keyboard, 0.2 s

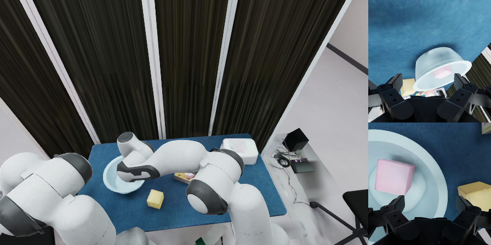R -237 970 522, 3 100 -1, 87 -3 -50, 85. L -522 946 438, 64 68 36, -19 -32 93, 85. Camera 1106, 1 72 69, 100 -2 0

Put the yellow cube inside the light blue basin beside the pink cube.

R> d20 f2 s20 q4 L> x1
